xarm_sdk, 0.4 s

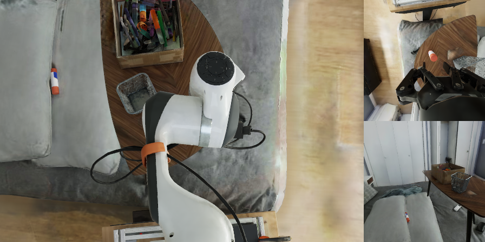R 394 -66 142, -1 0 -100, 11 99 0, 60. Camera 186 17 1131, 18 -2 -98, -9 -100 1
arm.set_servo_cartesian([393.6, -66.1, 141.5, 179.8, -0.6, 173.5])
arm.set_gripper_position(580)

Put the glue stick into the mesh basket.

arm.set_servo_cartesian([396.6, -66.3, 140.5, 180.0, -0.1, 173.6])
arm.set_gripper_position(579)
